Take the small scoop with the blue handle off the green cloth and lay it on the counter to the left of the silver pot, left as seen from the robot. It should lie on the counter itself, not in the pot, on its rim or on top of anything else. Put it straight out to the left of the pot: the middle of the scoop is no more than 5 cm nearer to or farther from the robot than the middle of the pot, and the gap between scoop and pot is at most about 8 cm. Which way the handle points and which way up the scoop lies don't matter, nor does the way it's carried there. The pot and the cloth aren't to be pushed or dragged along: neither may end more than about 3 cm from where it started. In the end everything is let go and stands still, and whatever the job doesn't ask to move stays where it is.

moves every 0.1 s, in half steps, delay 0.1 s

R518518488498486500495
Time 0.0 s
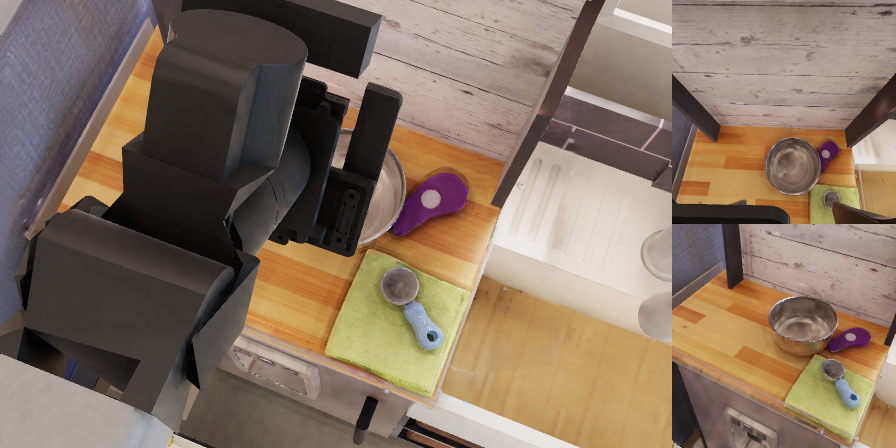C571 R493633306523568569594502467075

R534536474498472500495
R545554464496460499494
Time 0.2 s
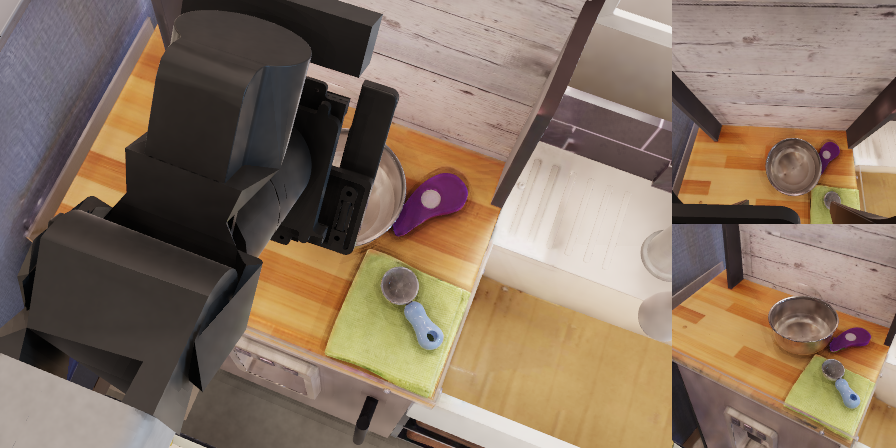C571 R496633306521568571595502470068

R542570457494450499500
R529572463496440501493
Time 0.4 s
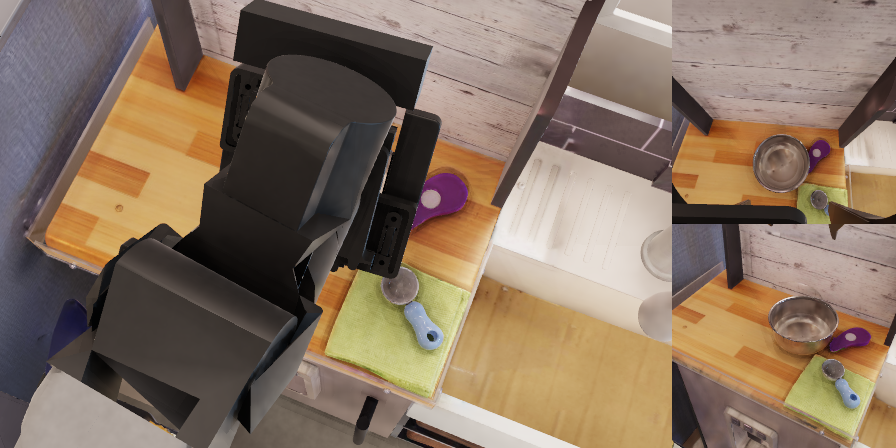C571 R502637301516569571597502476061

R526572469498436502500
R524578473496434501492
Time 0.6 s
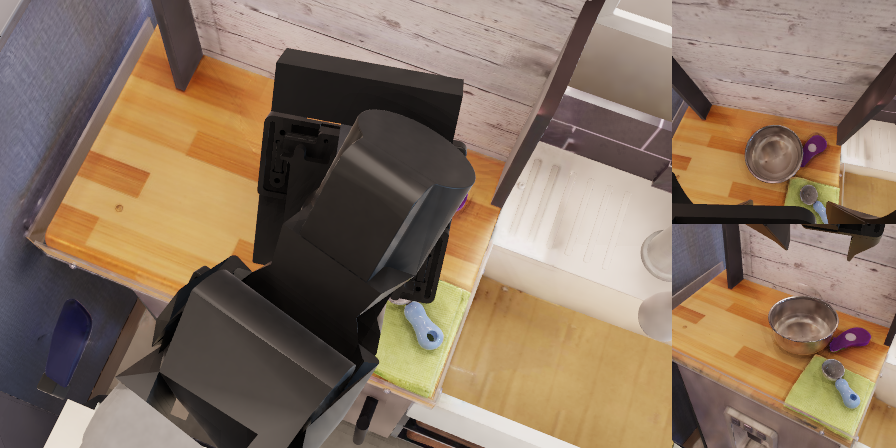C571 R507641298508569572599501488058

R520586470494434503500
R515588466493434505492
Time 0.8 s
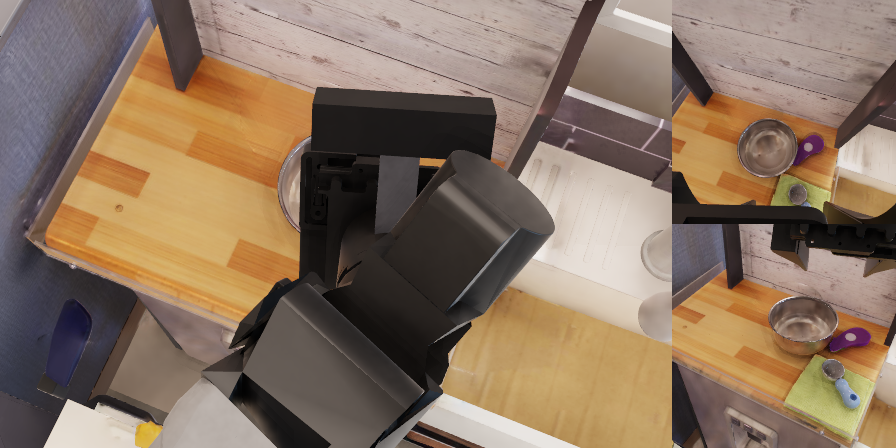C571 R511646296500569572600500501052

R513586461495436505500
R515580464497438506492
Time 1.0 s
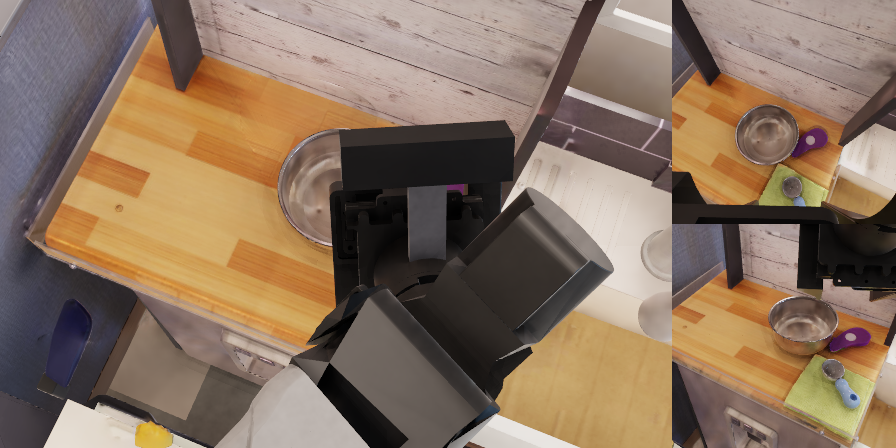C571 R514653293489571569599502514047

R518570468499438504500
R518568472502442502492
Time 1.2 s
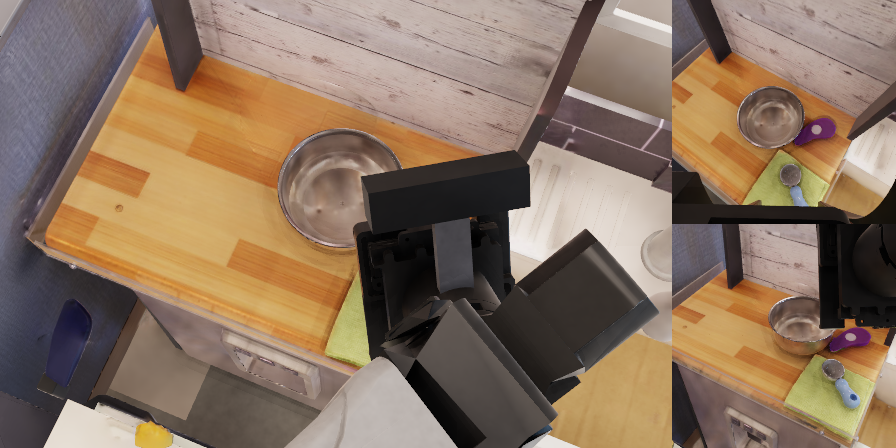C571 R517659291479572566596503527043

R514566472502448502500
R506560473501454504500
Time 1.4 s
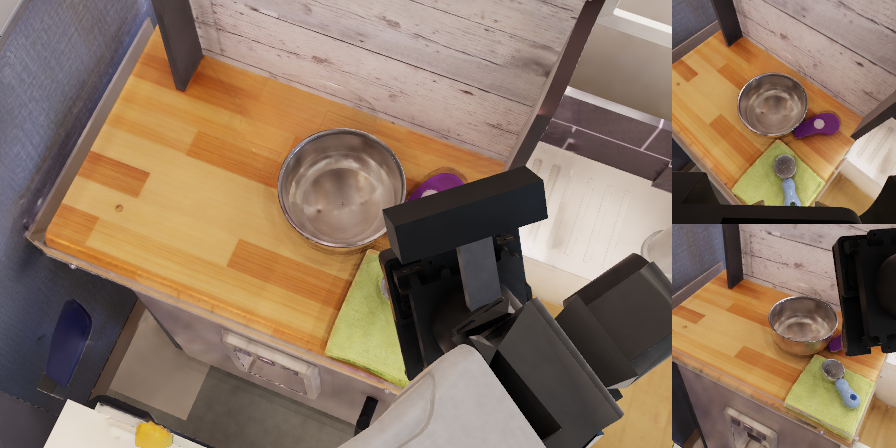C571 R521664289472572563592503538038

R503548478501462504500
R500540484501474504500
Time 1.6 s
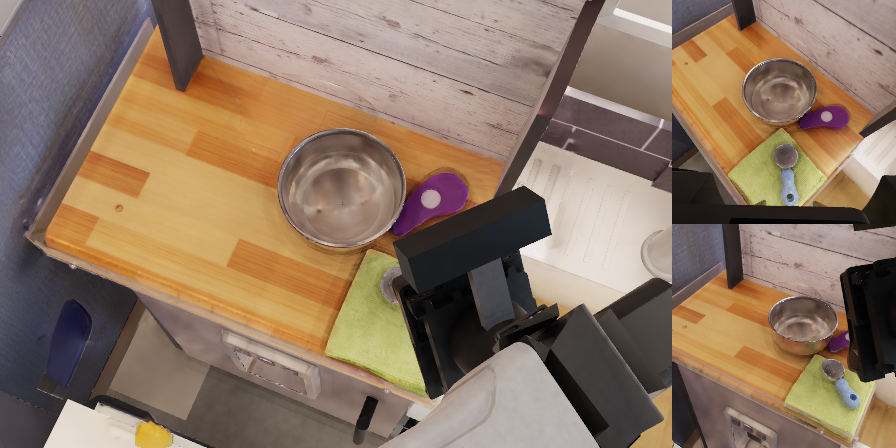C571 R522668287466572560588503547040

R498532486501484504500
R498530488501490506500
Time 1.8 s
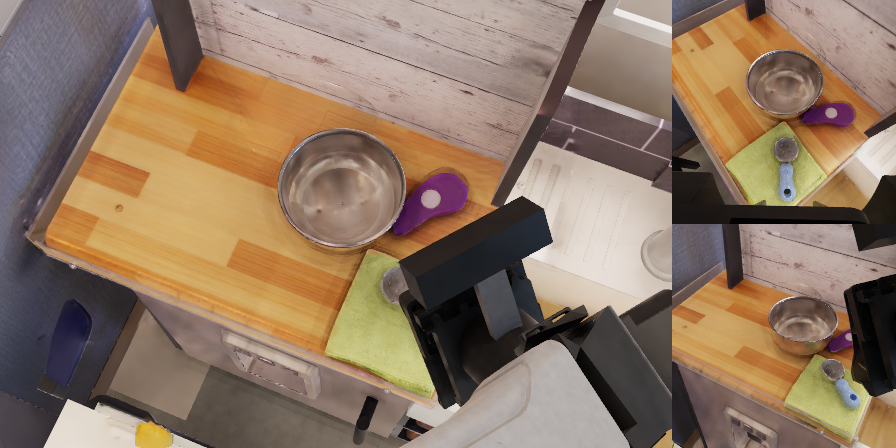C571 R523670286464573559586502551040

R497528490501494506500
R497528490501496508500
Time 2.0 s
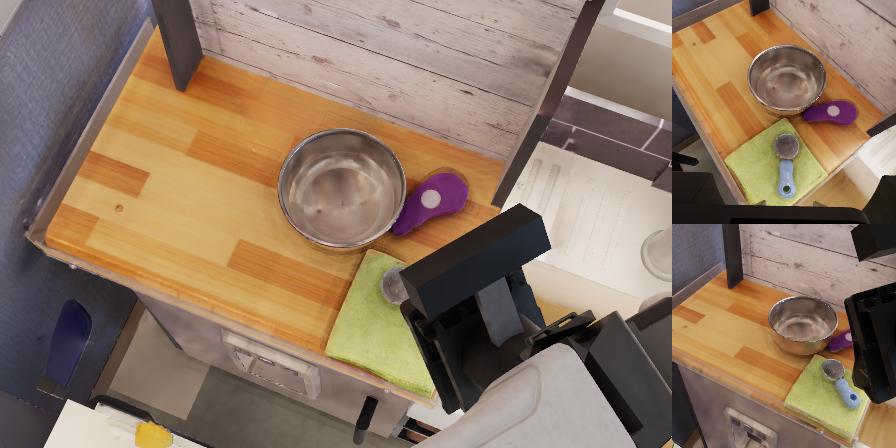C571 R524672286463572558585501552040

R497526492501498506500
R497528492501498508500
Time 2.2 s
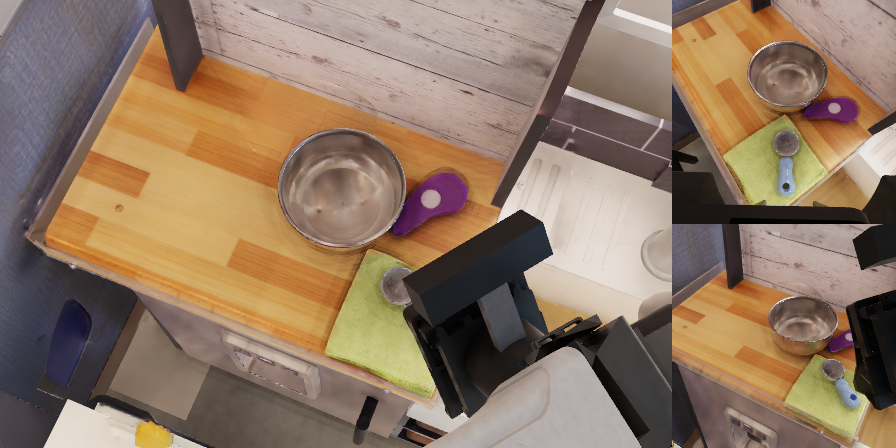C571 R524673285463572558585501553040

R499528492501498508500
R497526494499498508500
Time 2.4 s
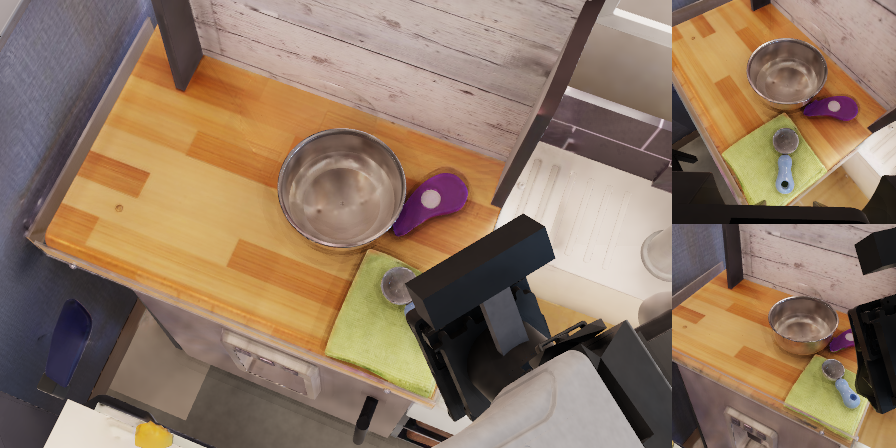C571 R525674285462572558585502553040

R495520495499498506500
R494512497
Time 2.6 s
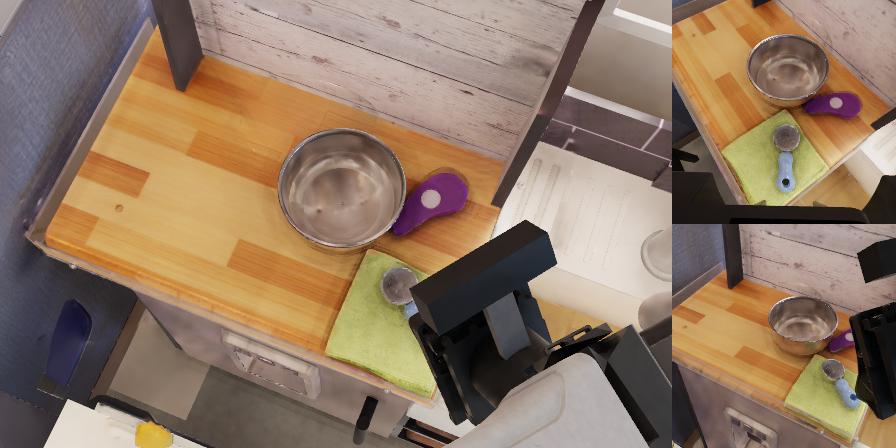C571 R525675284462572558585502553040

R494512497
R494512497
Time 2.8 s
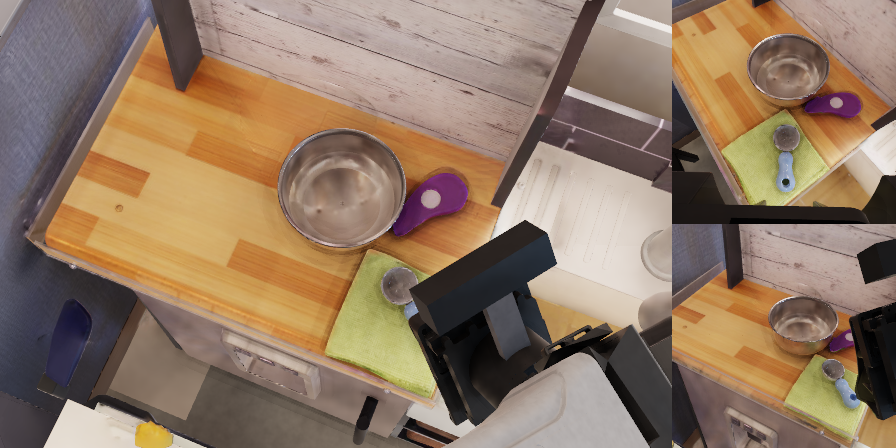C571 R525675284462572558585502553040

R492512497
R494510497
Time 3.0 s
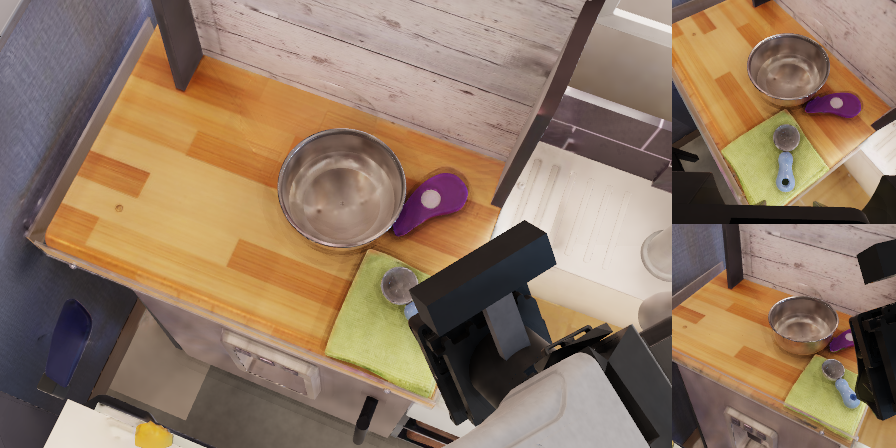C571 R525675284461572558584502554040

R494508497
R494506497
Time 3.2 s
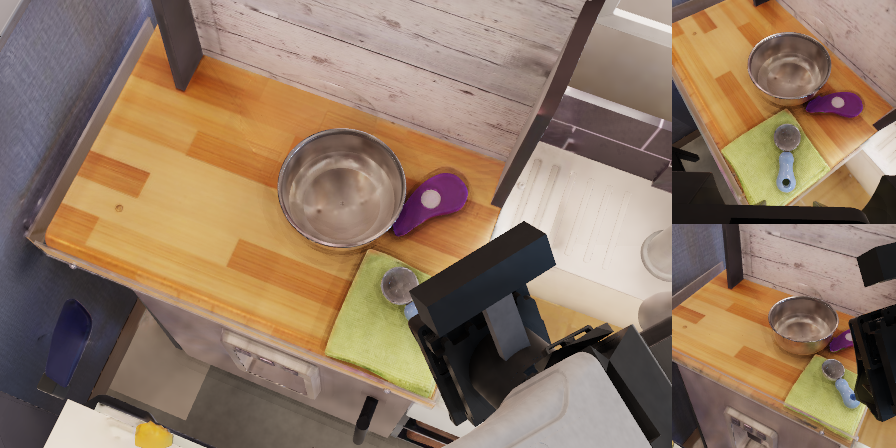C571 R525676284461572557584503554040

R494502497
R494502497
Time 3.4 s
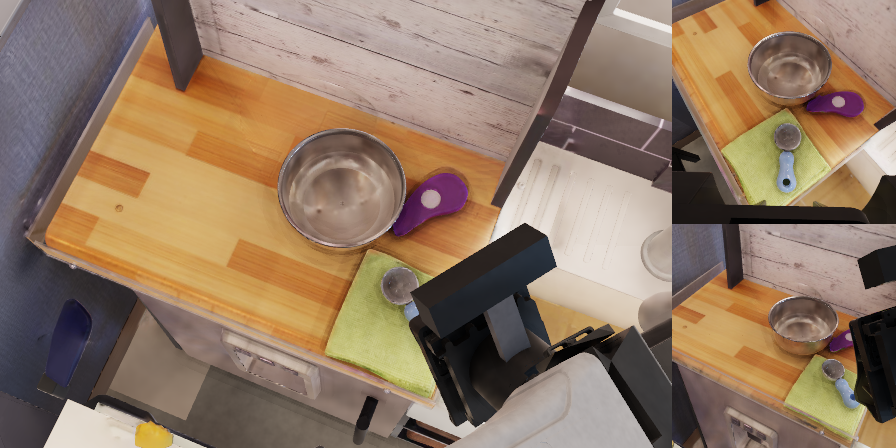C571 R525676284461572558584503554040

R494502497
R494502497
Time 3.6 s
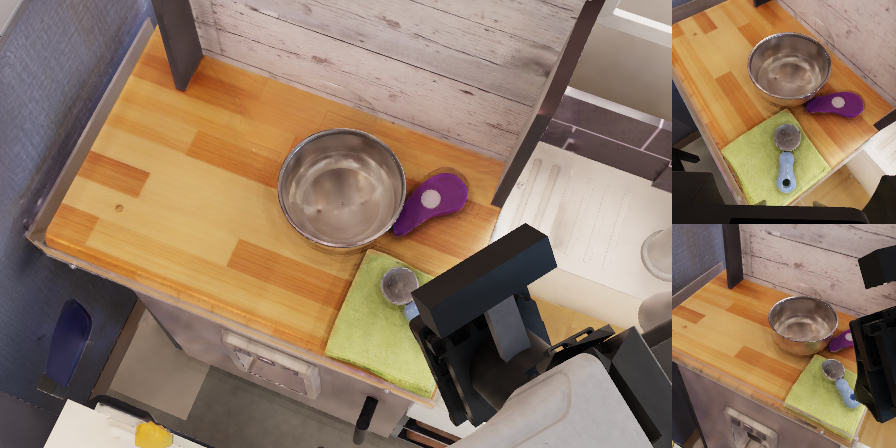C571 R525676284461571558584503554040

R494502497
R496502497
hold
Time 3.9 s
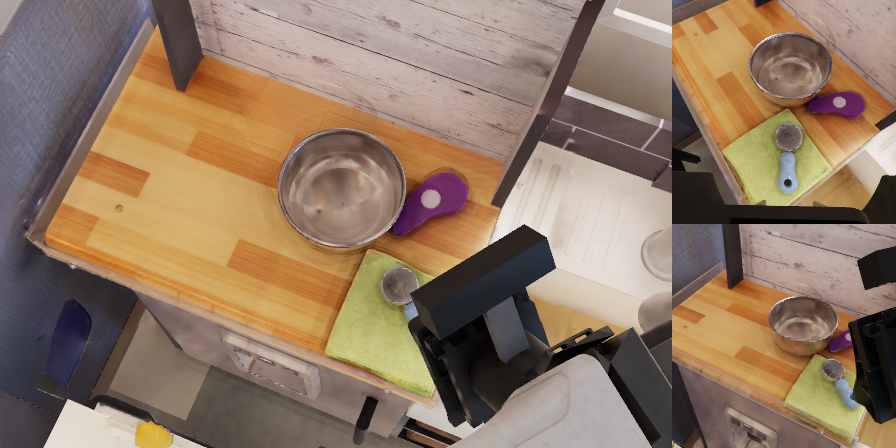C571 R524677284460571558584503554040

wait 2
R490516515
R482528528
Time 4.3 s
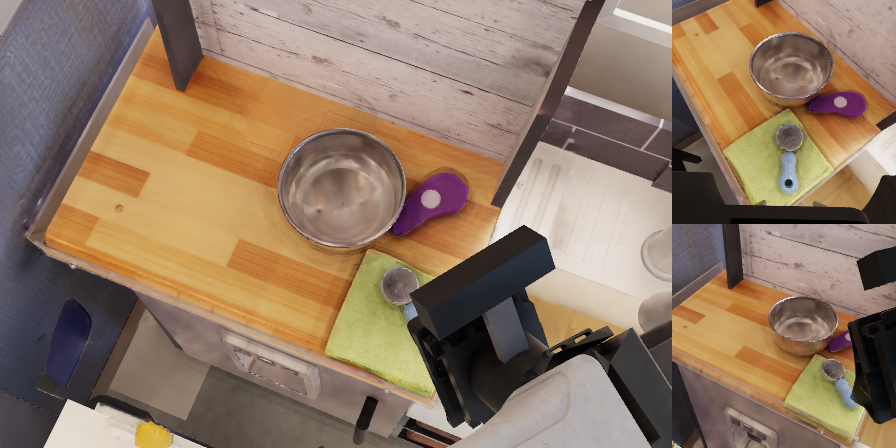C571 R524677284460571558584504554040

R484530530
R489530535
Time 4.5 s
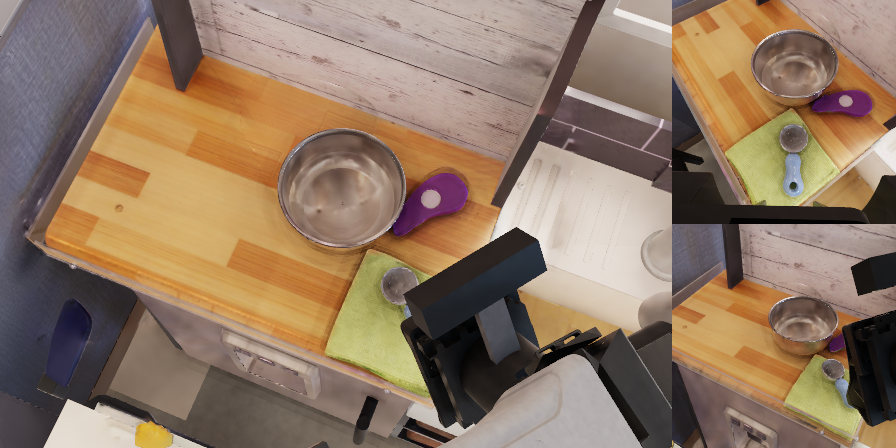C571 R521680285458571557584506554040

R500528532
R503528527503504496500
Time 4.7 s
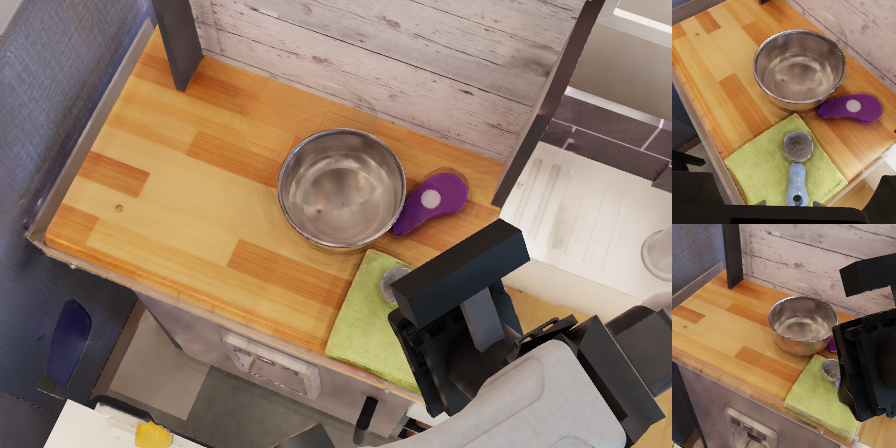C571 R520682287459571557584506554040

R503526525
R503520523
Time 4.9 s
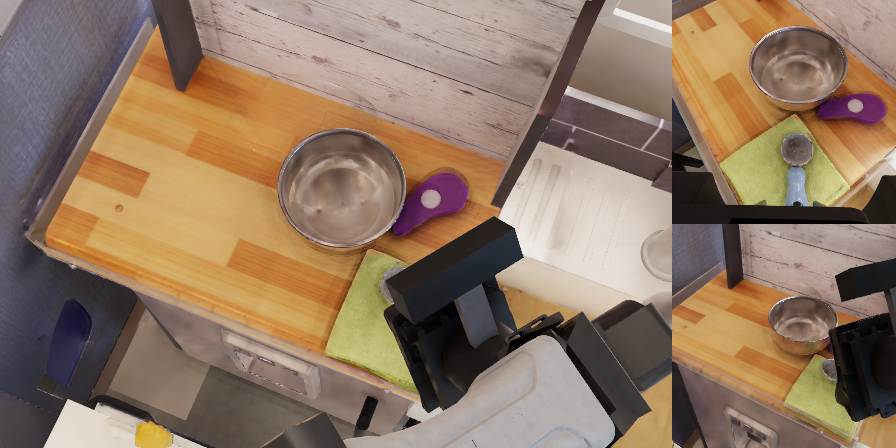C571 R520684288459571557584506553040

R505516521
R504516519
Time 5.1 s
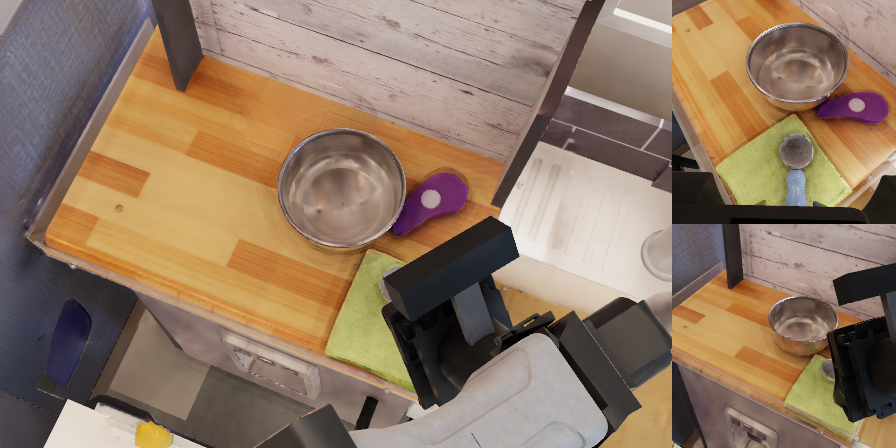C571 R520686288459571557585506553040

R504518517
R502520516
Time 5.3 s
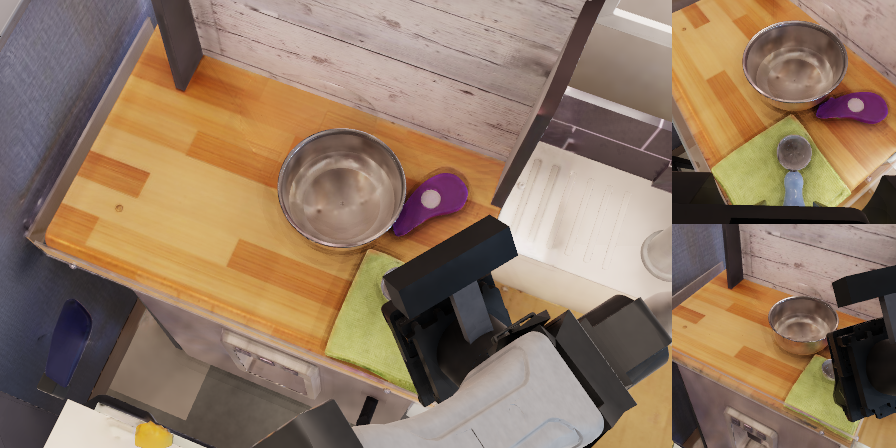C571 R520687289460571557585505553040

R502514514
R502508514
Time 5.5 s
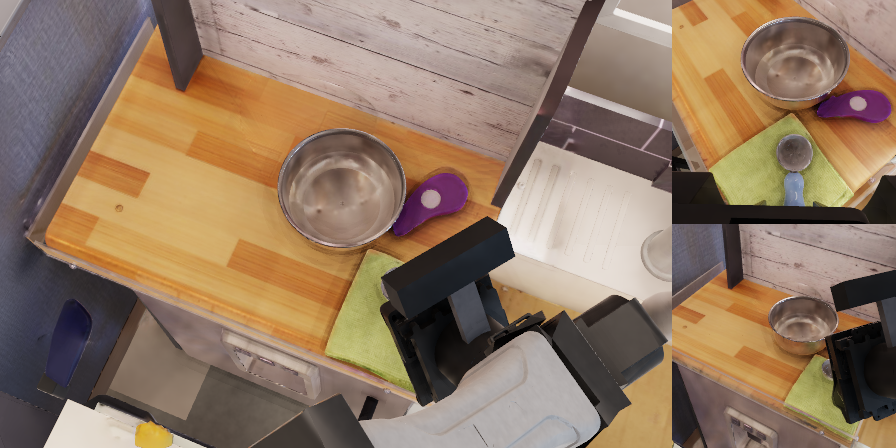C571 R519688289460571557585506553040

R504502513
R504500513
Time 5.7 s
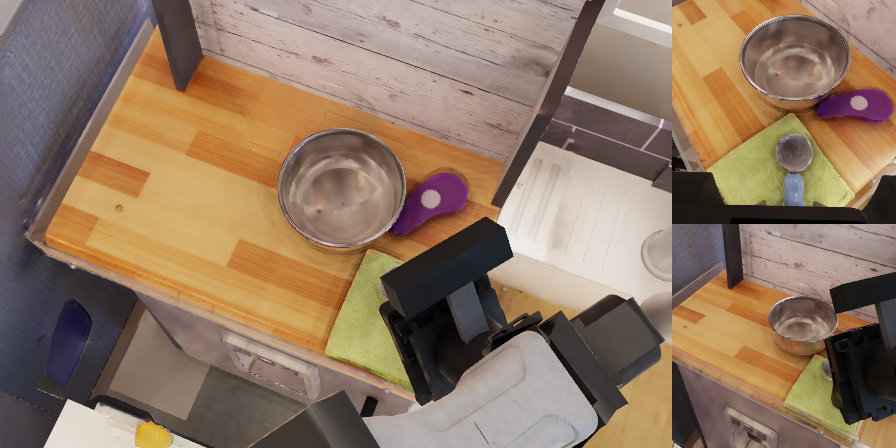C571 R520689289460571557585505553040

R503500510
R503500510
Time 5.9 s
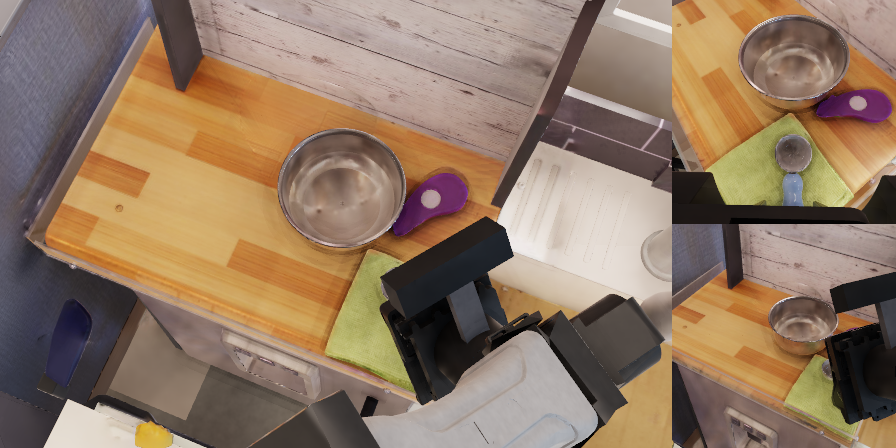C571 R520689290460571557585505553040

R503500508
R501500506
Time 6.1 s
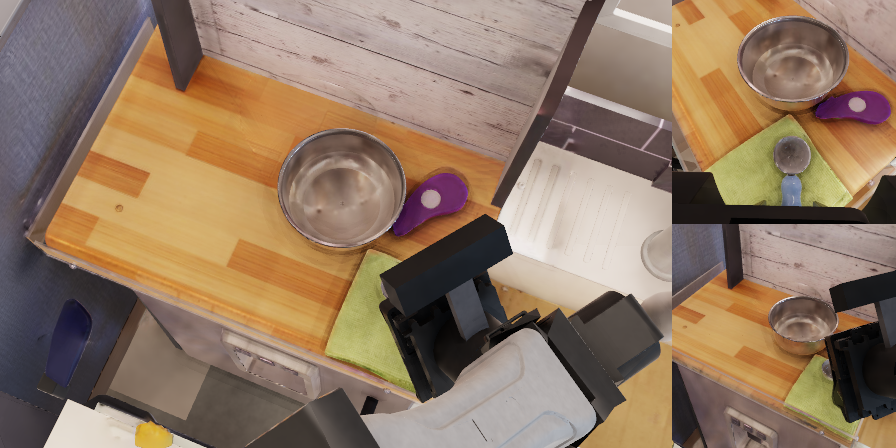C571 R520689290460571558585505553040

R501500504
hold
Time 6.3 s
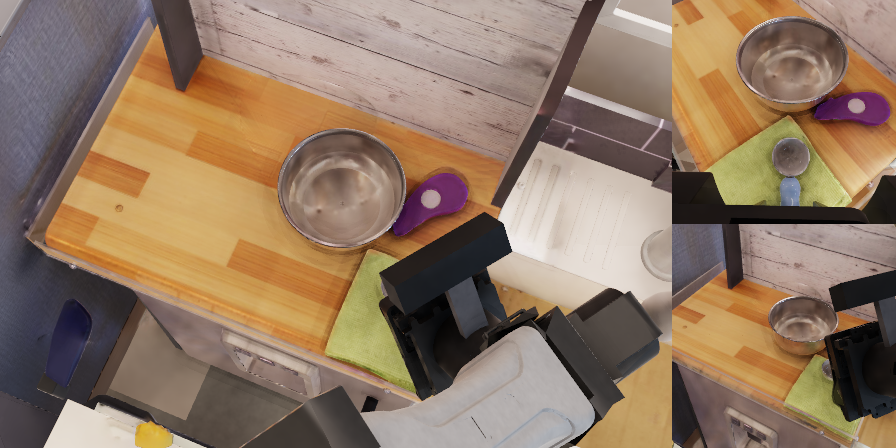C571 R520689291460571558585504553040

hold
hold
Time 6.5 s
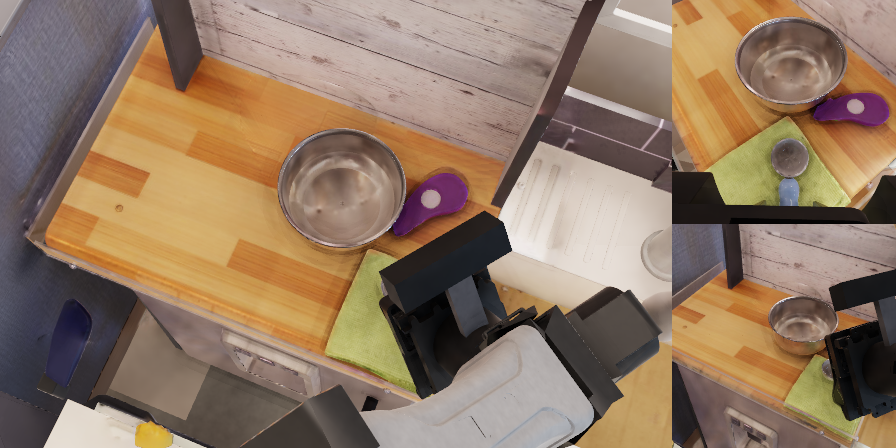C571 R520689291461571558585504553040

hold
R500500500500500500460
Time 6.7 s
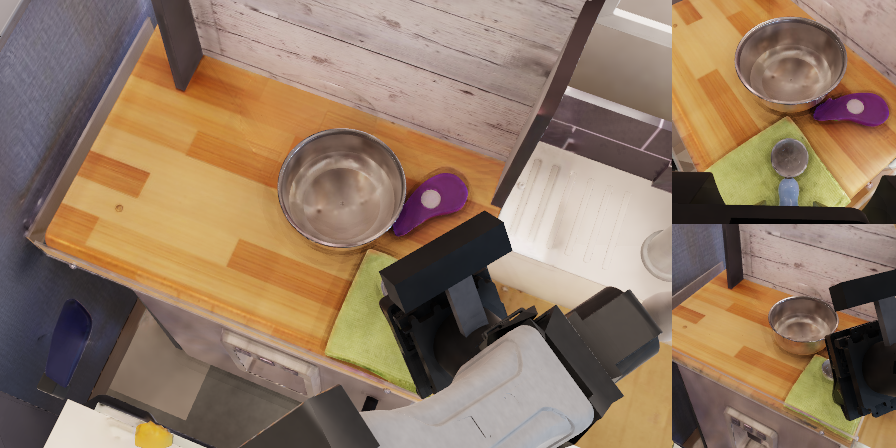C571 R520689291461571558585504553040

R500500500502500500460
R500500500500500500474
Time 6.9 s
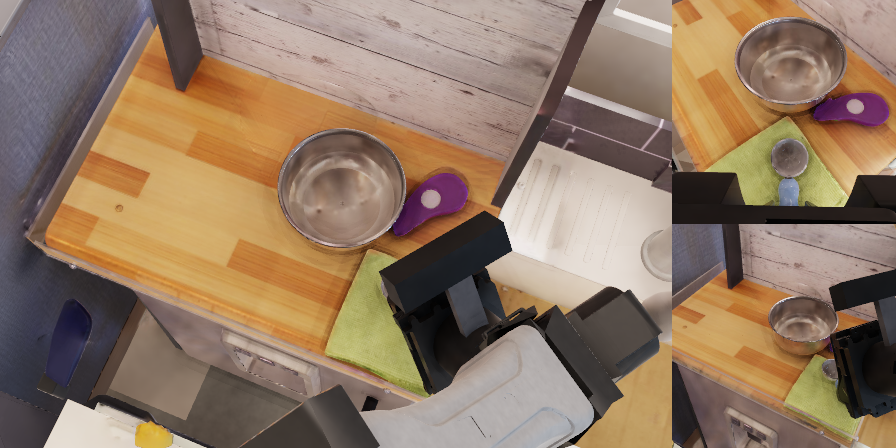C571 R520689291461571558585504553019

R500500500500500500482
R500500498500500500482
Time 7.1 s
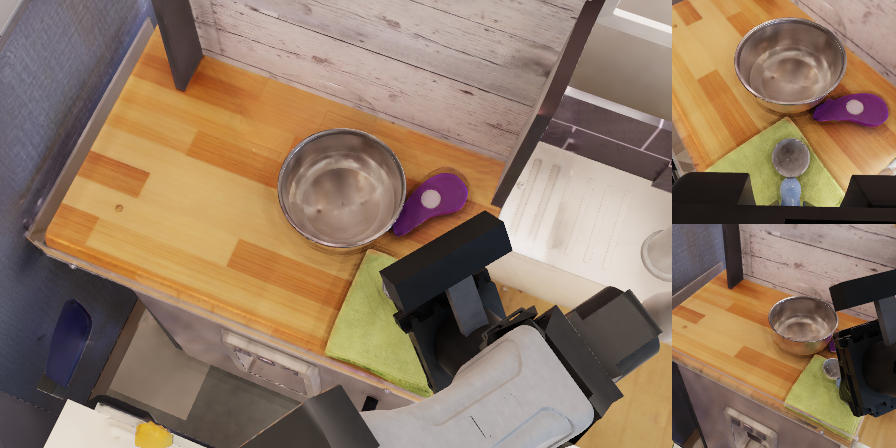C571 R520689291461571558585504553018

R500500498500500500482
R500480500
R498458500
R490424503
R485390508
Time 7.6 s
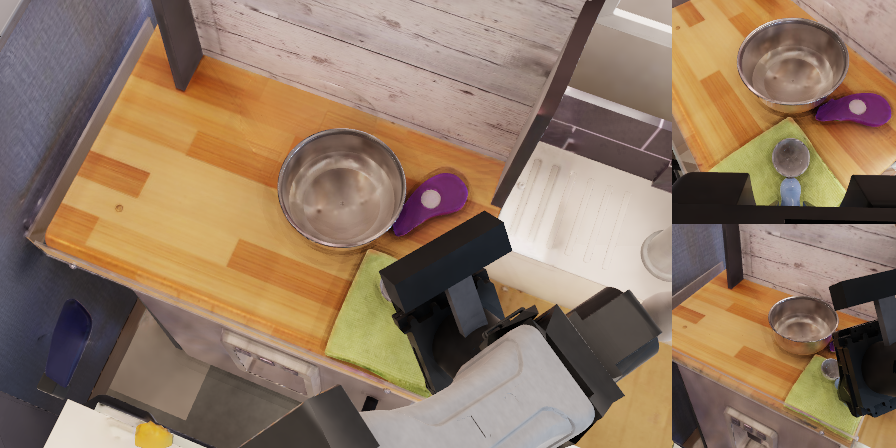C571 R519687290459571557585507553018

R489400511
R493430507
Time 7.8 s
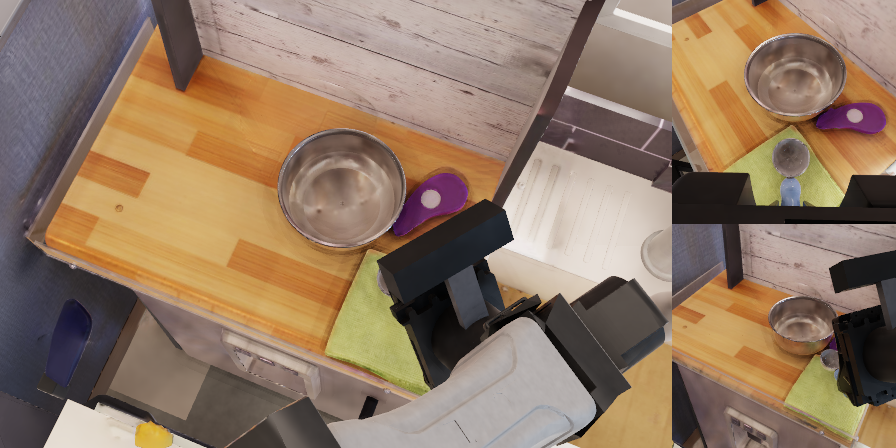C571 R518679292460571558585504553018

R492468497
R493486493
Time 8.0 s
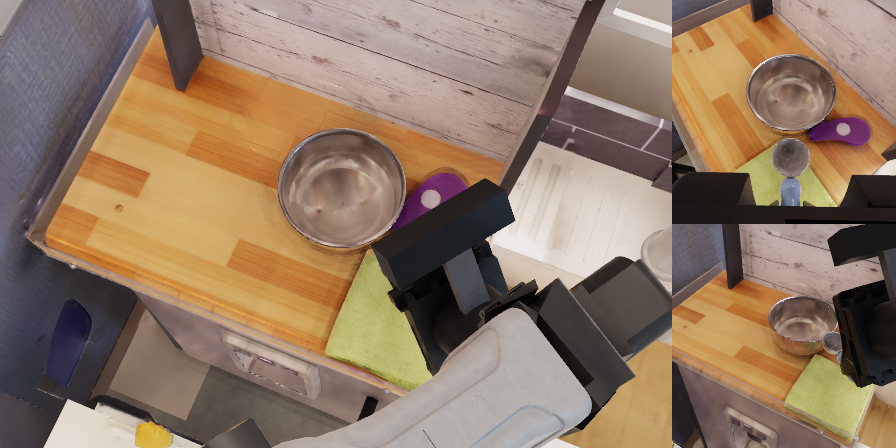C571 R518676292461571558585503553018

R497486496
R499486496
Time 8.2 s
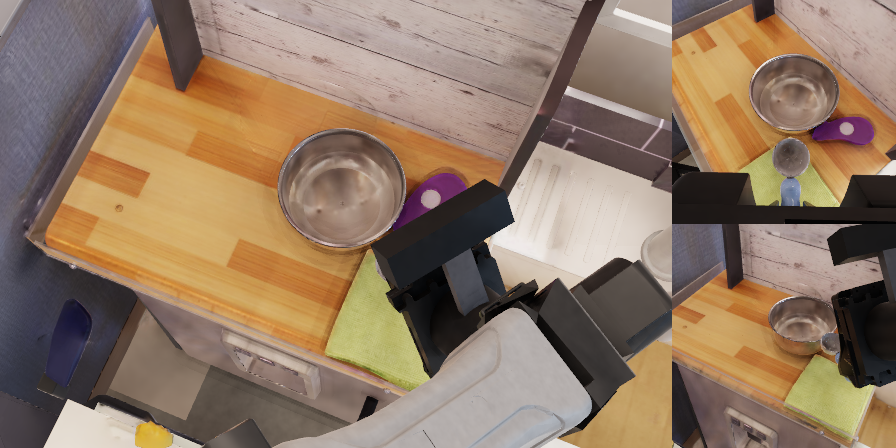C571 R517676292460571558585505553018

R500486498
R504488501
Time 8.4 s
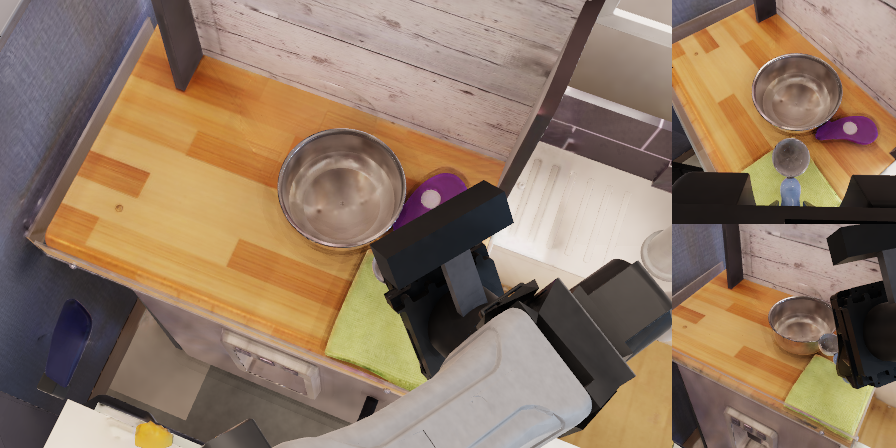C571 R517676292459571557585506553018

R506488503
R508490503
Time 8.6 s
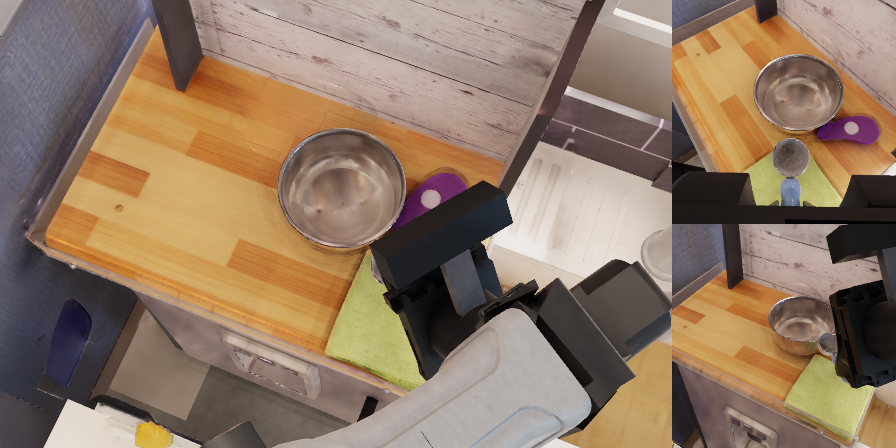C571 R517676292459571558585506553018

R506494501
hold
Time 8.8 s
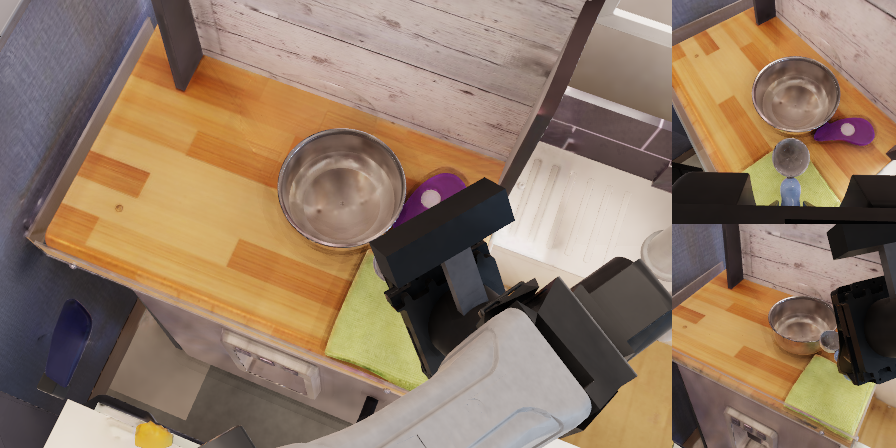C571 R517675292460571558585504553018

hold
hold
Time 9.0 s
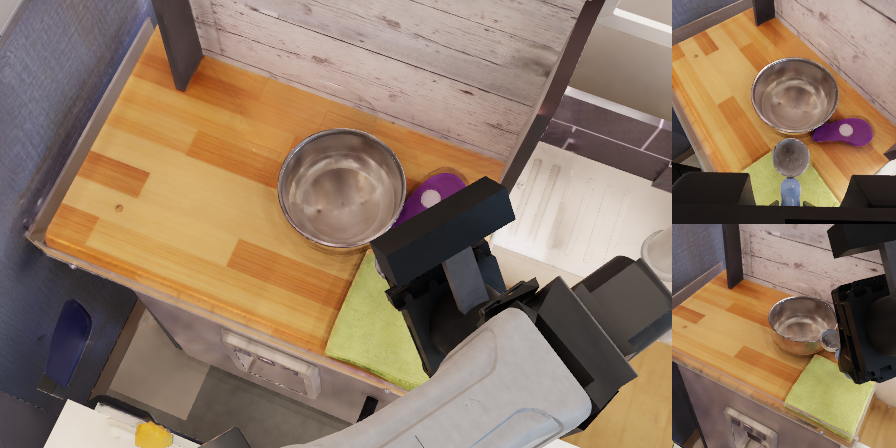C571 R517675292460571558585504553018

R475494509500508500490
R447484519500518500490
R439484520500520500490
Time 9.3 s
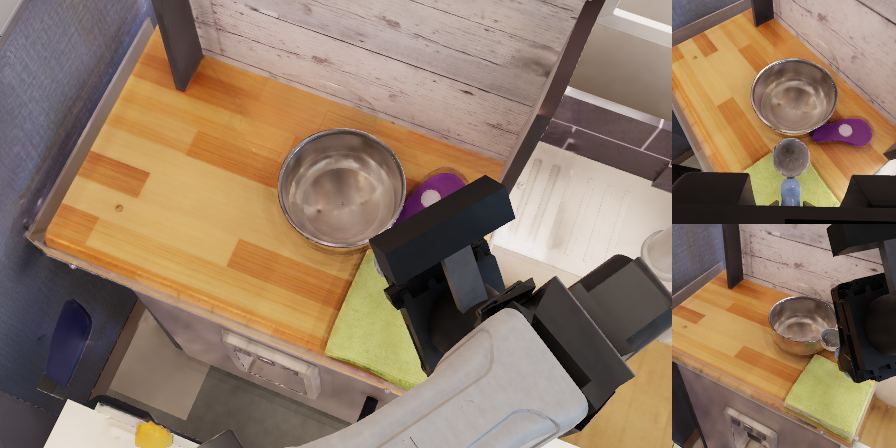C571 R515673293462571559586504551018

R434484528500524500490
R443492531498530500490
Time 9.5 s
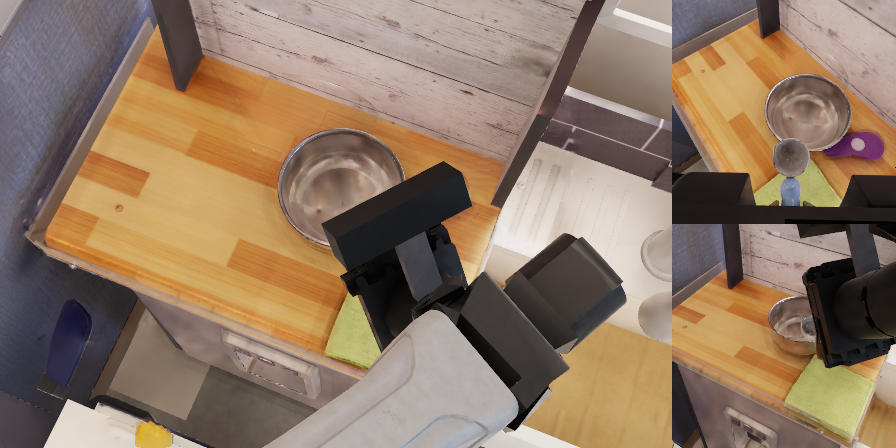C571 R507670295464571561587503548018

R437498532498536502490
R435498538498538502490
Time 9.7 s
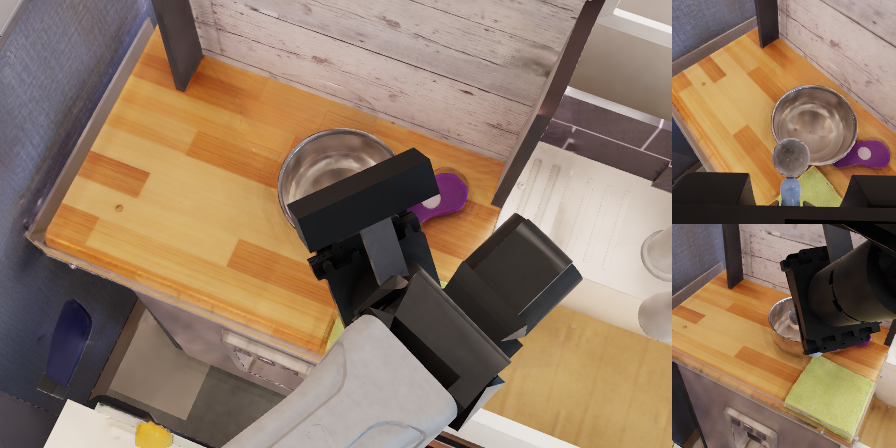C571 R503669296467571562590503544018

R436500542500540502490
R440502543500542502490
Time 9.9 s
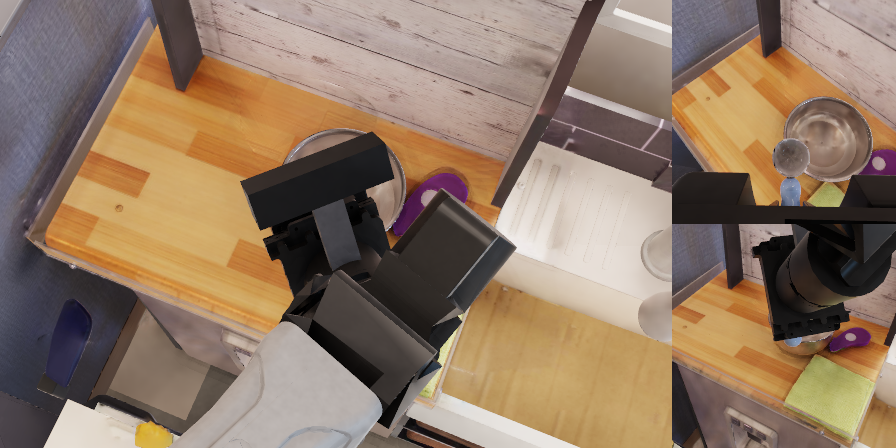C571 R494668299472572564593503537018

R444512545500544502490
R445520549500546502490
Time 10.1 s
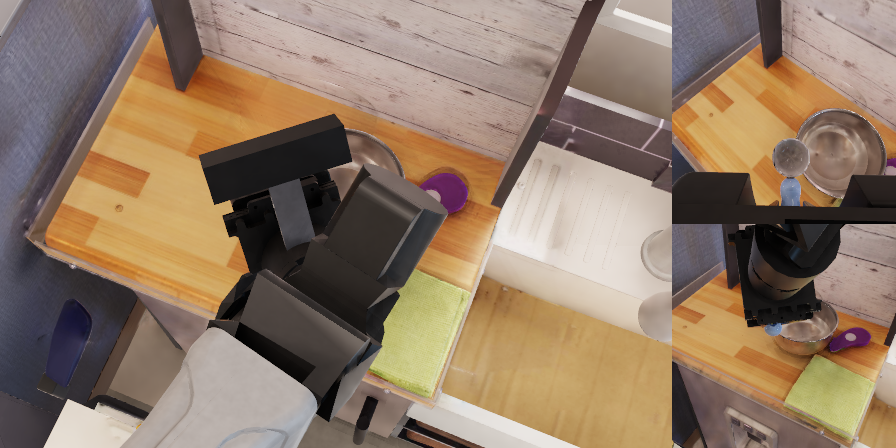C571 R488667303477572565595503531018

R449524550500546502490
R459538553500546500490
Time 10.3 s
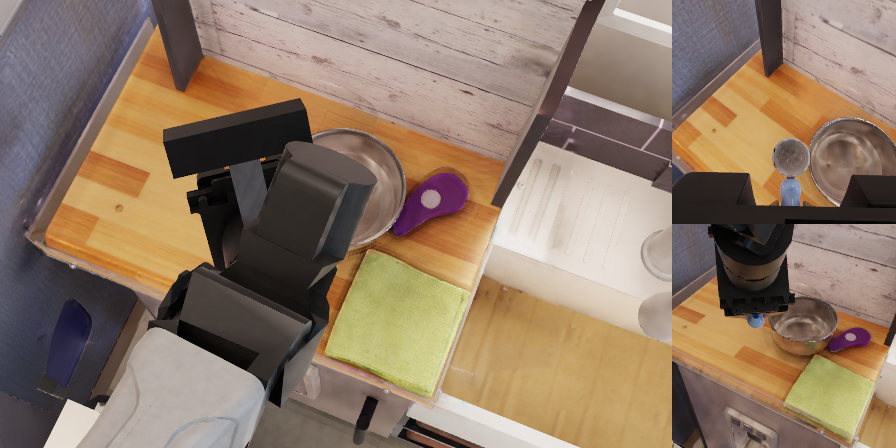C571 R481669306481573566597503524018

R468550556502546500490
R474562557500546500490
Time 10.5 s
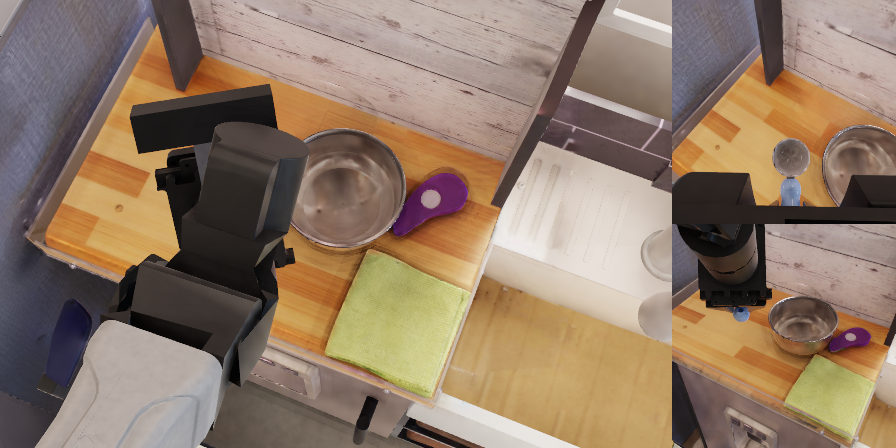C571 R477670311487572568599502516018

R488576549498538502490
R498574542500528500490
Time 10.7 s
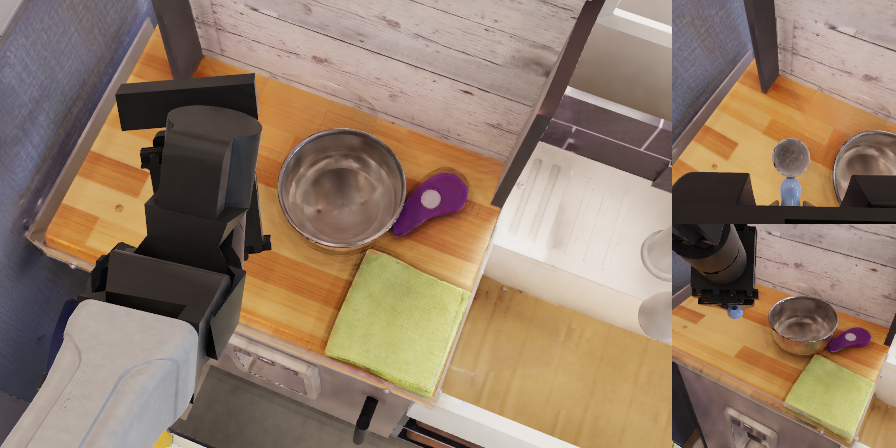C571 R474675315493573568600503508018

R507566537502520498490
R506558529502516498490
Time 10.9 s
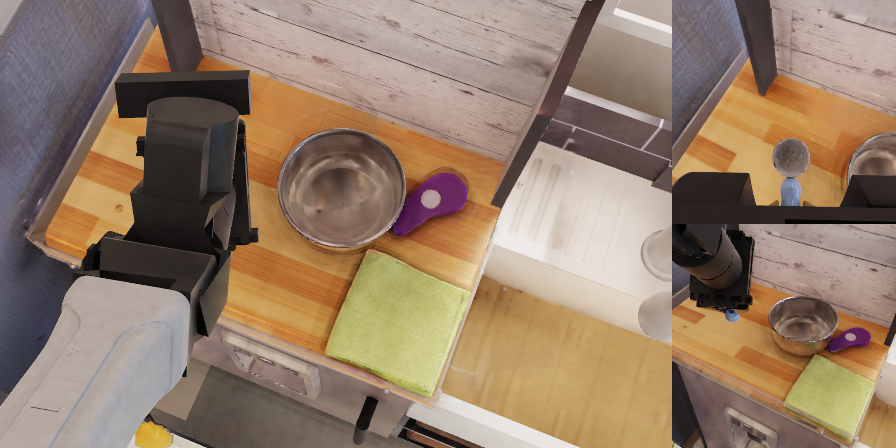C571 R474680317496573568600503503018

R503548523502510498490
R500542518502506500490
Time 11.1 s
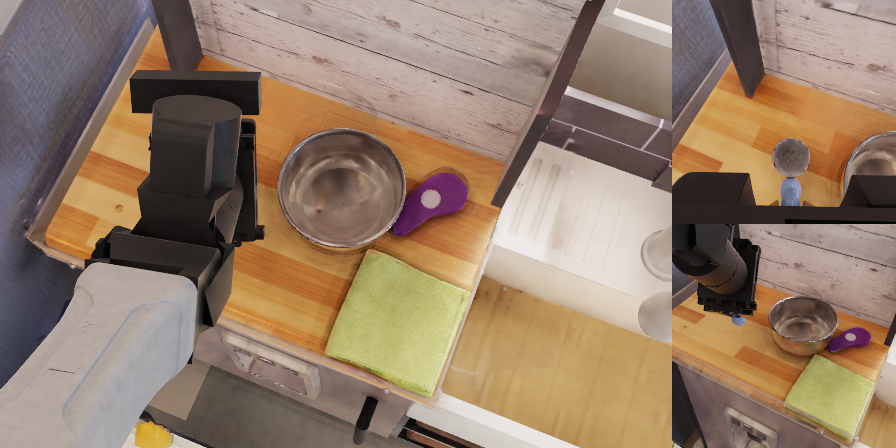C571 R474683320499573568600502499018

R500540514
R501538510
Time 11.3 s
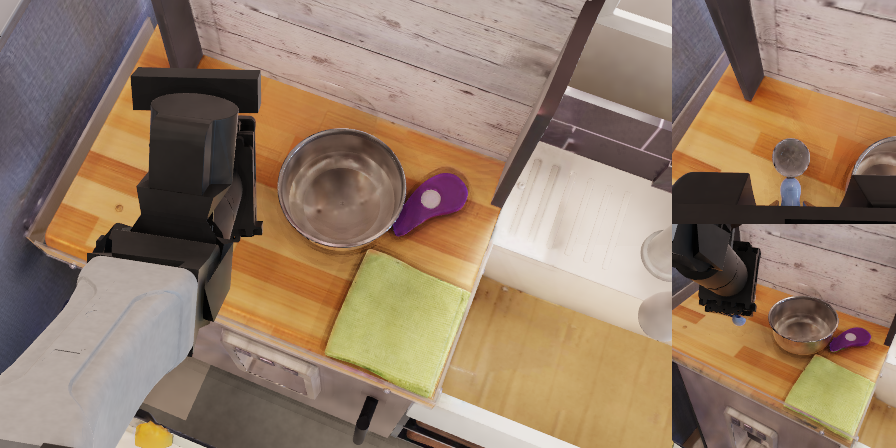C571 R474684321499572569600503499018

R499538508
R499536508
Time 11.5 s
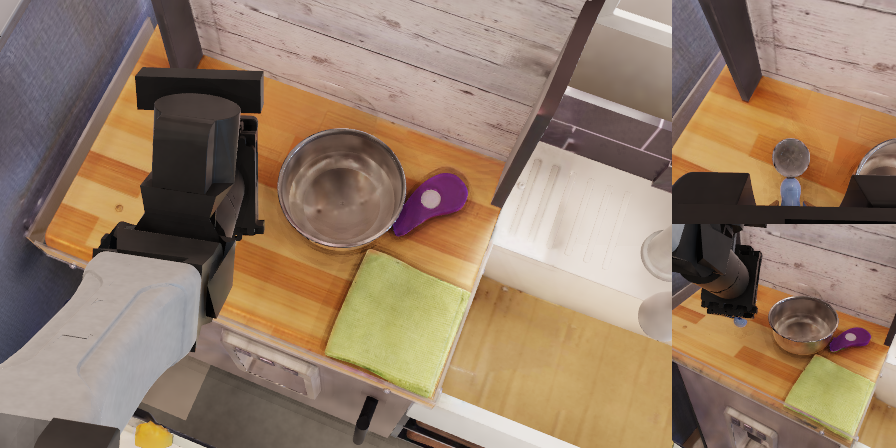C571 R474686322499572569600503498018

R499534508
R497534508
